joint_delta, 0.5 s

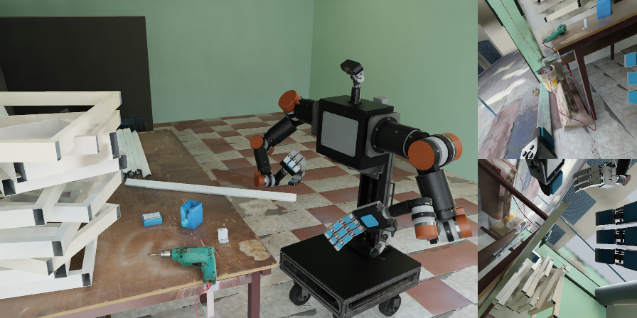R joints 133 -64 -21 75 -143 -91 -54, 317 -141 46, 87 43 -26, -19 -21 -96, 74, tips -100 -52 143, -121 -142 145, -95 -161 142, -66 -175 139. L joints -89 -60 -129 113 -96 -120 -49, 450 455 -2, 87 30 -39, 29 -95 -9, 145, tips -104 36 147, -157 206 127, -127 222 126, -95 235 127. Torso joints 433. Base. Head -22 36. Camera 1549 1401 856, -48 -81 -34, -86 51 0

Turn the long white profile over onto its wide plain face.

R500500500500500500500502t500500500i500500500m500501500r500500500 L500500500500500500500499t500500500i500499500m500500500r500500500 B505501529 E500500
